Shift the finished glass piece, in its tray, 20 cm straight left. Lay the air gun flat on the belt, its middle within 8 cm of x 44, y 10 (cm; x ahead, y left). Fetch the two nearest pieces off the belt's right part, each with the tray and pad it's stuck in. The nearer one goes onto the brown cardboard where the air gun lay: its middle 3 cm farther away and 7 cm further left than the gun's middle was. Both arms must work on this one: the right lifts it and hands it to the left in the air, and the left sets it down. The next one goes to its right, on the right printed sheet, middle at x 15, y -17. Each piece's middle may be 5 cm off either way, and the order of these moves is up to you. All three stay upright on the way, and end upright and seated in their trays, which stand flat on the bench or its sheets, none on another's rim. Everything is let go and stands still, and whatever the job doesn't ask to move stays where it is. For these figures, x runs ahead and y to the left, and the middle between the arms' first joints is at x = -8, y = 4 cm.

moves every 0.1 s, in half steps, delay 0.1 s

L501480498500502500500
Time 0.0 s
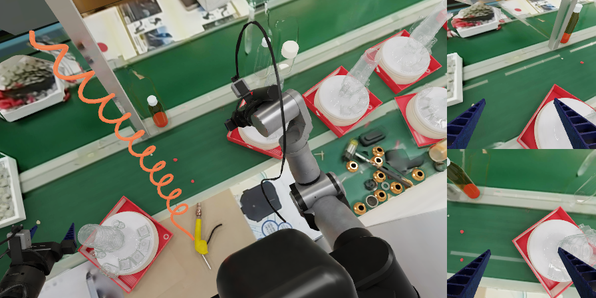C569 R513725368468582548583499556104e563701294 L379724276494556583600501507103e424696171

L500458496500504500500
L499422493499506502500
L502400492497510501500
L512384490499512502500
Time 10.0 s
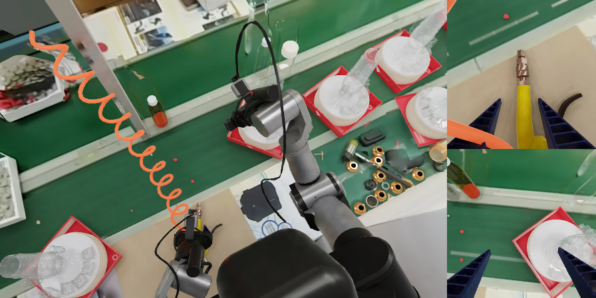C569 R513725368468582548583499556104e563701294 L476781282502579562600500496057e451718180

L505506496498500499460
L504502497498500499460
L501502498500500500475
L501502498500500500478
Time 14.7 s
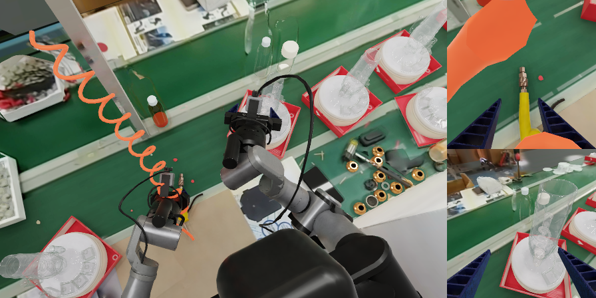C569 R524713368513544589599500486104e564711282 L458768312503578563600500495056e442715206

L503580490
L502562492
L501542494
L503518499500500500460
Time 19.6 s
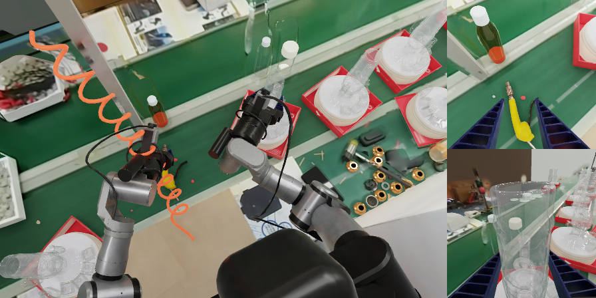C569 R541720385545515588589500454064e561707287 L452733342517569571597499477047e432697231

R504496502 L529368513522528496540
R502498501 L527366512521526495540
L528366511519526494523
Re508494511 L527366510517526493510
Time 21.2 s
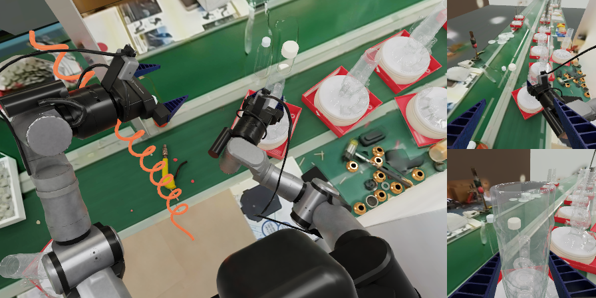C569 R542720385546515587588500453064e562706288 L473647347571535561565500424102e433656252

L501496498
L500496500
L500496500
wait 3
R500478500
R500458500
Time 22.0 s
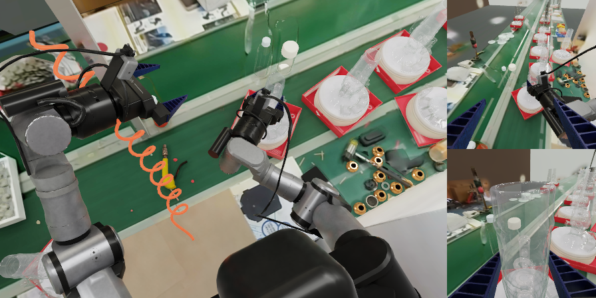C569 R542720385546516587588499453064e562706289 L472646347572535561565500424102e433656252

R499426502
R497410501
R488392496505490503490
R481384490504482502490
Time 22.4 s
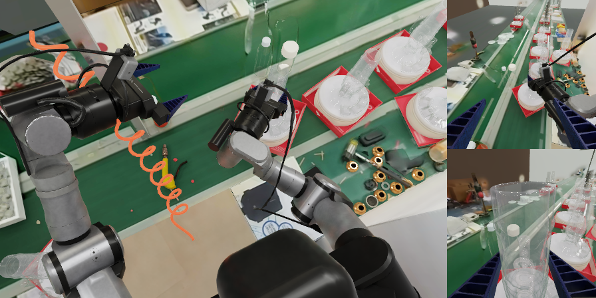C569 R542704384545516588589498455064e563704292 L473646347572535561565500424102e433656252

R473378479504476502490
R468378471504472505490e498500499
R463378467504466505490e489504494
R464384465503464506490
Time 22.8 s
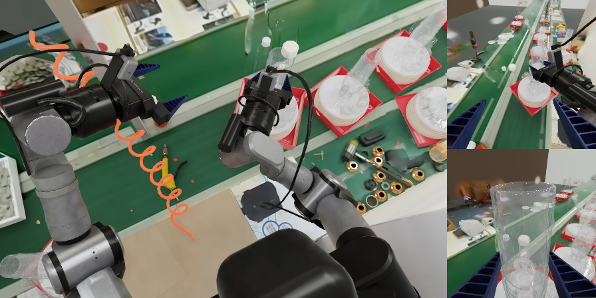C569 R535678378524516596597498477064e564700295 L473646347572535561565500424102e433656252

R463386462503464506490
R462380461504464505490
R456388463505458503490e466478513
R449398464504454505490e463480510
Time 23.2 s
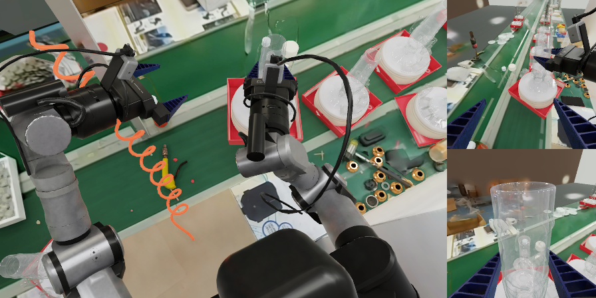C569 R528660372500517599600497501064e562697298 L473646347572535561565500424102e433656252

R442424464502450508490
R441434466506448506490
R441454471504448505490
R439462474504448505490
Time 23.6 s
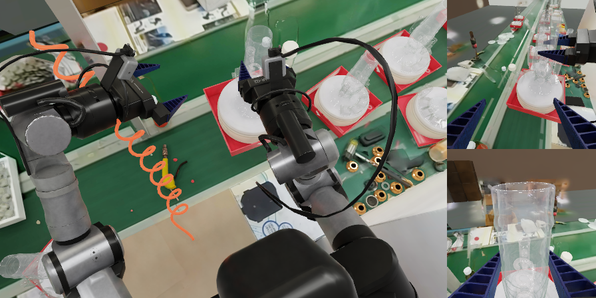C569 R514649365463517591593499538064e560694300 L473646347572535561565500424102e433656252

R438478476504450505490
R437488478503450504490e537500506
R435504481500448504490e545504506
R441508487500450504490
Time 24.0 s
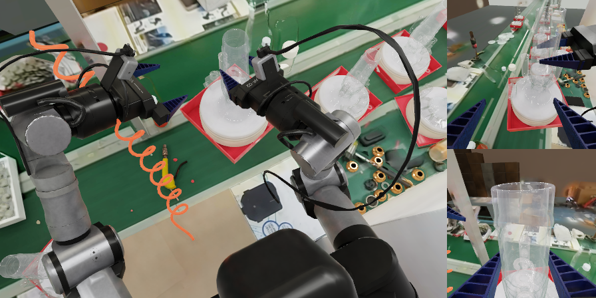C569 R498648359427516567568499574064e564694301 L473646347572535561565500424102e433656252

R440514488500450504490
R437518487500450504490
R436524488498450504490
R436526488498450504490
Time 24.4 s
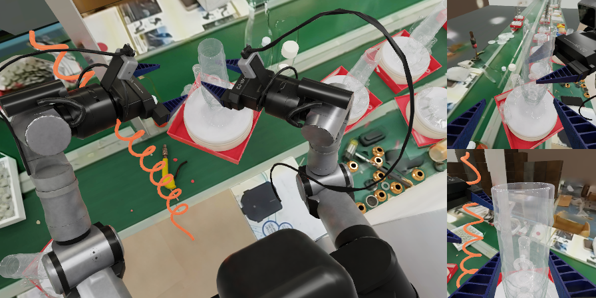C569 R485655355408517535535499594064e565693301 L473646347572535561565500424102e433656252

R440520488499454506490
R446516491497458505490
R456510493497466505490
R466504491497474505490
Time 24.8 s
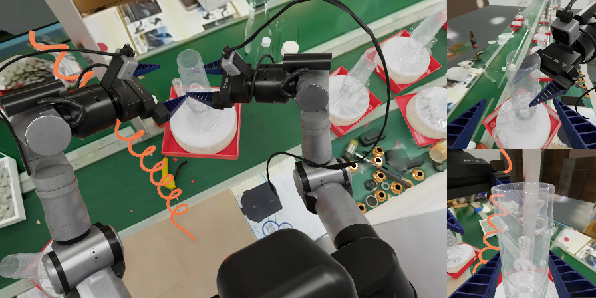C569 R475659354402516510510500599064e563690303 L473646347572535561565500424102e433656252

R482498495498488504490
R493490496
R499486497
R499486497
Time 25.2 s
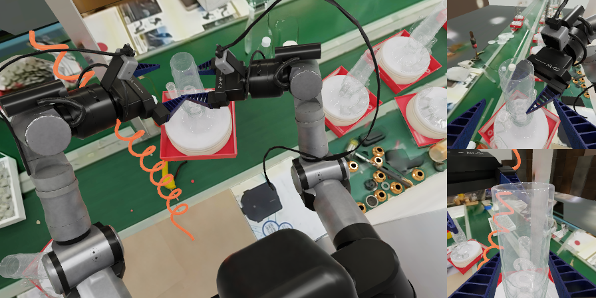C569 R473661353402517505505500600064e562688304 L473646347572535561565500424102e433656252

R499486497
R497486496
R499488497
R499492497
R499494497
R498496499
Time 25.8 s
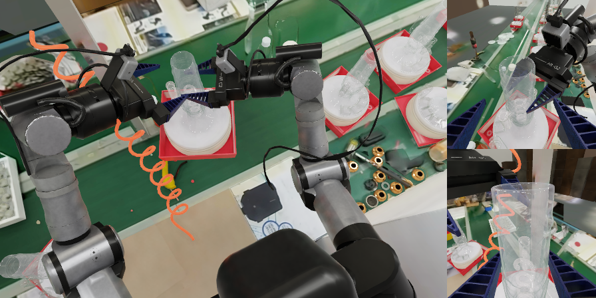C569 R473659353401515505505500600064e562688304 L473646347572535561565500424102e433656252

hold
hold
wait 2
L517502518
L532504538501498498500
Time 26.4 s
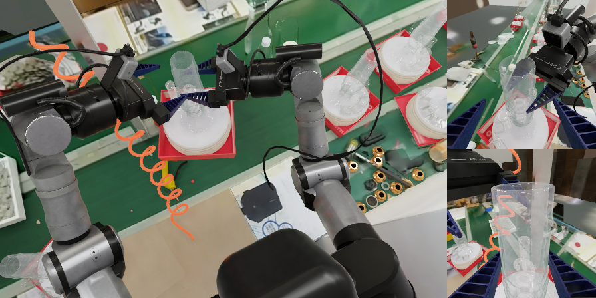C569 R473659353401515505505500600064e562688304 L475646349572534561565500424102e436655254

L543506546
L546506545
L538504534
L523504524
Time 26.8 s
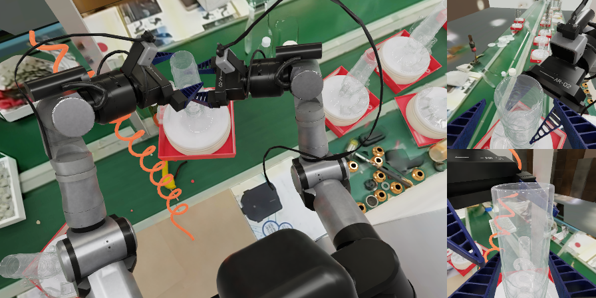C569 R473659353401515505505500600064e562688304 L483646357572533561565500424102e441652257

L507504513499498502460
L503502504499498502460
L497502501500498500460
L496504503500500500460
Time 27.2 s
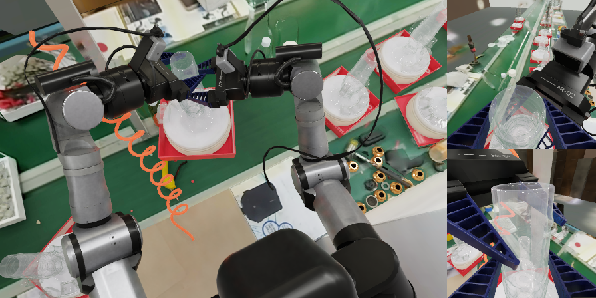C569 R473659353401515505505500600064e561688304 L485646358572533561565500424057e443651258

L495506502500500500460
L496506500499498502460
L497504501499498502460
L497504501500500500460
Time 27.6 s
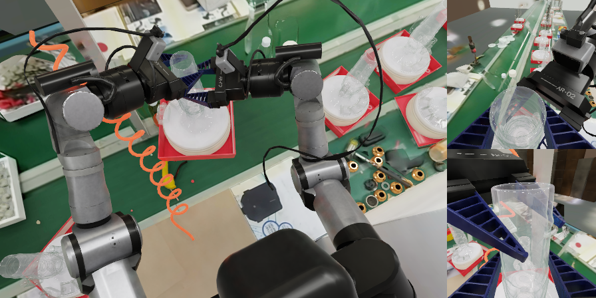C569 R473659353401515504505501600064e561688304 L484646358571533562565500424056e443651258

L497504501
hold
hold
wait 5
R503500499500500500531
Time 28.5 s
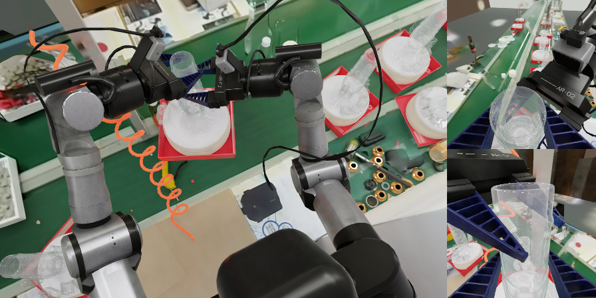C569 R473659353401515505505501600064e562688304 L484646358572533561565500424056e443651258

R504500500500500500531
R513504498500500500525
R518514496497498496507 L507478499
R546512499497500496500 L506478501
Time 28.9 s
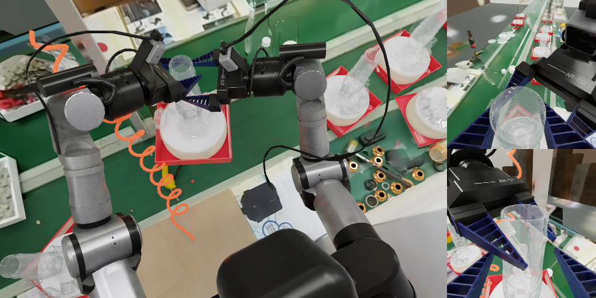C569 R477656353401512505505499600093e564688305 L484649358571535561565500424056e443652258

R569506503 L504484500
R582504528497510501500 L499500493
R585500552498520504500 L496508486
R576500579500528509500 L483526468
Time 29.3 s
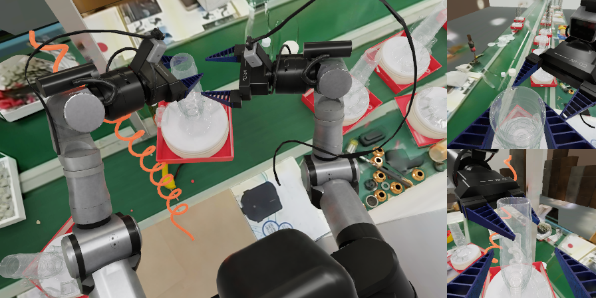C569 R491653359401509512512499599093e569688305 L484648357571534561565500424056e440655257

R564498596500532513500 L475536448
R553504605500536513500 L469554427499502502490
R546504609501536512500 L469560413
R547512598502538510500 L469564406500504500490
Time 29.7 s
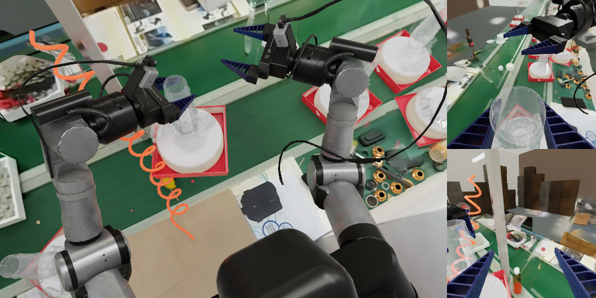C569 R504648380407496538538499593093e572691303 L478657343572534561565499424056e432669248

R556518594502542510500 L469564402
R568528573500544504500 L469562402500504500490
R577532559499546502500 L472560399
R584538543498546499500 L475558398500504500490
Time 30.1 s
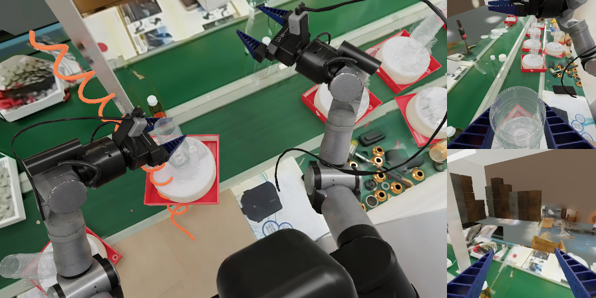C569 R521649399429489569570500572093e571697299 L472671320574534558562500421056e423686230

R584544534496546498500 L478558397
R589546525495546497510 L483556396499504502490
R588548518493546496510 L487554393499506502490
R593550513493546496506 L490552392498506499490
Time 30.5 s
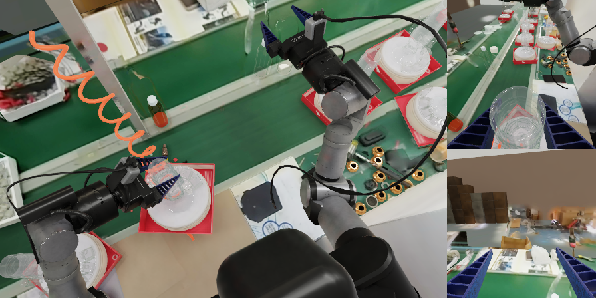C569 R539654404454490588589500546102e569703293 L470680301576534555559500419056e422696213

R591552508491544495500e493528467 L491552393498504499490
R593554504490544497500e495524470 L494558397498504499490
R590554501490544497500 L494564401500504500490
R590558498488544498500 L496568423498504499490
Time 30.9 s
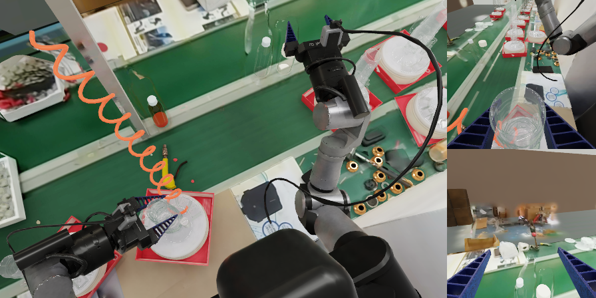C569 R560662405486494599599500514103e566707288 L469691279578534552555501417056e426704195

R592556497487544500500e486510484 L496568444
R591554495488544501500e497508489 L497556471
R592556493486544497500 L501544489
R590564494484544500500 L501534498
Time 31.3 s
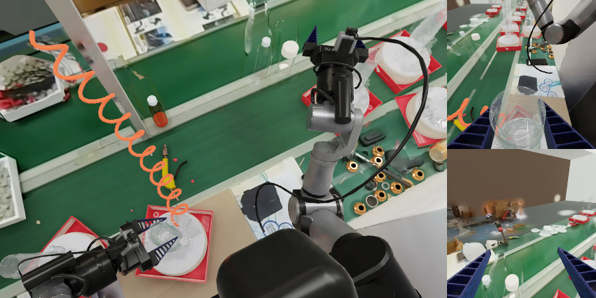C569 R582670404520500598598500480103e562708286 L468702272578534552555501416056e432708184

R591560495486544504500e494494508 L504530497
R591562495486544504500e513492514 L503520499
R594560494486544501500 L503510499
R589560495486542504500 L501508498
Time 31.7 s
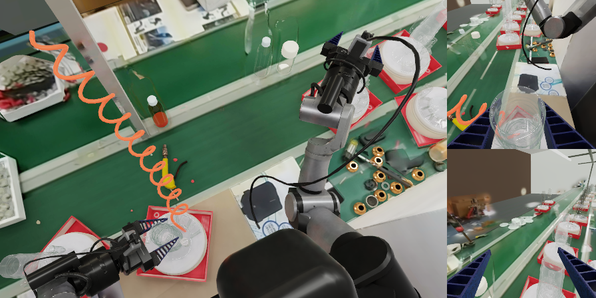C569 R605679402555508583584502445103e561705289 L468705272579534552555501416056e434710183

R590556494488542505500e521476532 L501508498
R569546494488532505500e534480530 L503508499
R548536496488522501500 L504508497
R520524497494512499500 L504508497
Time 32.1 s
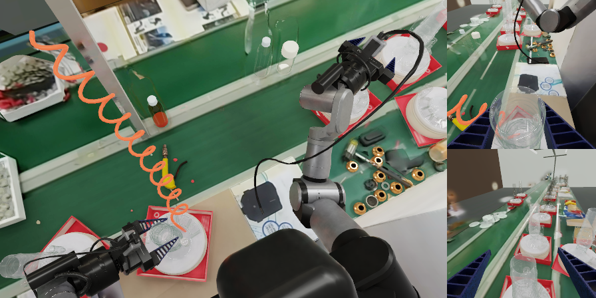C569 R617685401570513571571502430103e563702293 L468705272579533552555501416056e434710183

R504518497496504500500 L501506498
R499514497 L501506498
R499514497 L501506498
R500514496 L501504498
R500514496 L499504497
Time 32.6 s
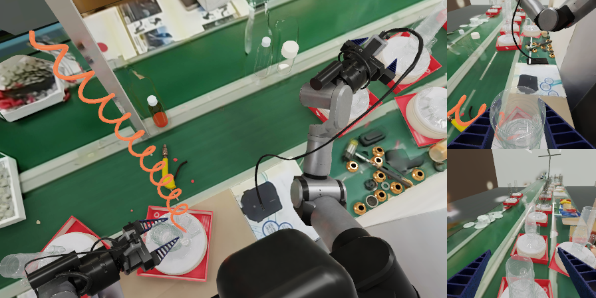C569 R618686401571513570570502429103e564701294 L468705272579533552555501416056e434710183

R499512497 L499504497
R498508499 L498504499
R498504499 L498504499
L498504499
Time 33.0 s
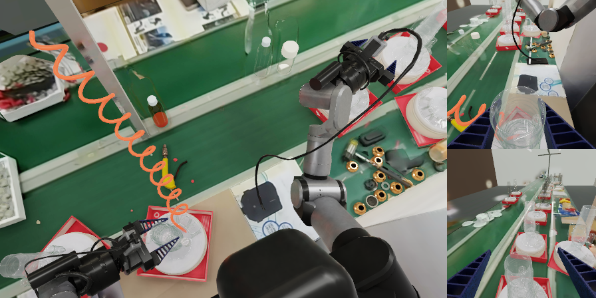C569 R618687401571514569570501428103e564701294 L468705272579533552555500416056e434710183

hold
hold
R500526504 L499502497499500502540
R497550510 L499500497499500502540
R498574512 L498490499499500502540
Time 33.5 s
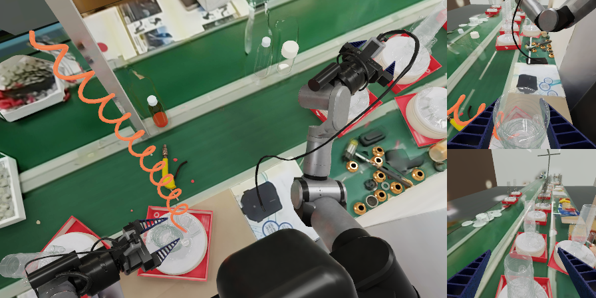C569 R618692402571514569570501428103e565702293 L468705272579534551555500416081e434709183

R500580516e528510495 L498478499500500500522
R509584516e535506498 L496446500502502501507
R518580517 L493420501
R518574517 L490396519502504505500
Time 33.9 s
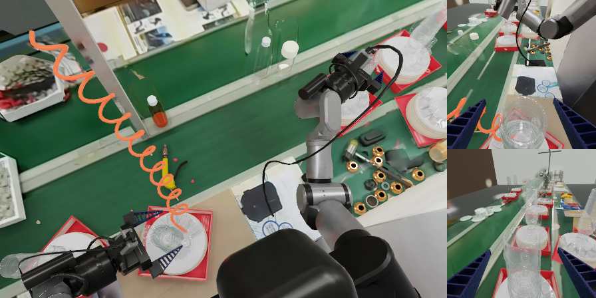C569 R619708405571514569570501428103e569704292 L468696272580533550554498416102e428704188

R517570516 L487382536501508507500
R513548509498502499460 L484388564501514507500e417400601
R508532506498502499460 L482402584500518509500e432384614
R503508506500500500460 L482414597497516510500
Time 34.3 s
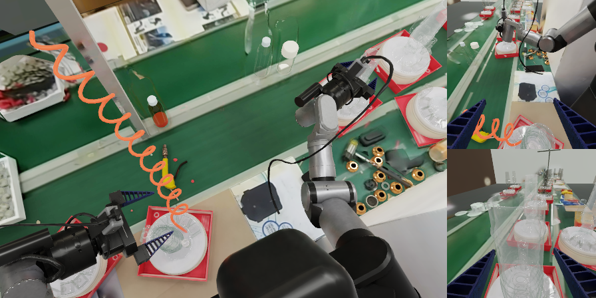C569 R622720407571514568569500428071e571703293 L465674284582538543546499411102e416688206

R503500504500500500460 L487416600496516512500
R505500498500500500460 L499416604495512513500
R505500498500500500460 L508414604495510513500
R505500498500502500460 L516416597495506513500e544364596
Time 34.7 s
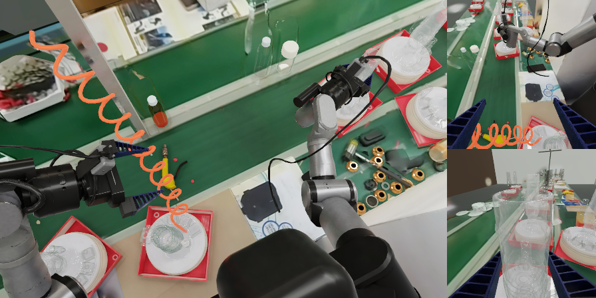C569 R621720408571514569570500428063e571702294 L464658305582547533537500407102e416664231

R505500498 L521418593495500513500e560360582
R504500500e513500500 L518438573496496512500
Re513500500 L518454551496498507500
L507476524
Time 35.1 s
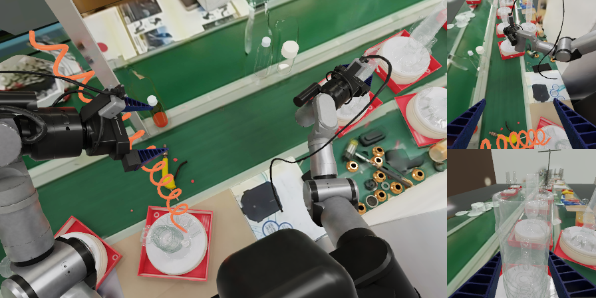C569 R621720408571514569569500428063e572702294 L468646320578554532538499407102e426643245

L503488506
hold
hold
L501496498
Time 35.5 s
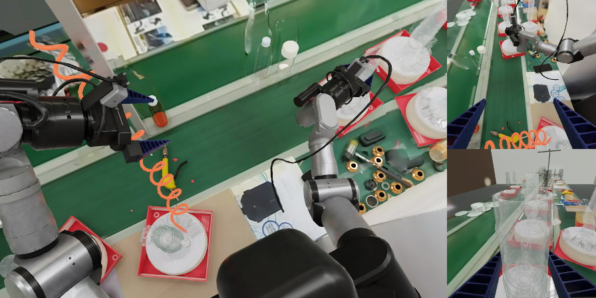C569 R622720408571514569569500428063e572702294 L468645321578554532538499408102e429639248

hold
hold
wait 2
R498480499
R498460499
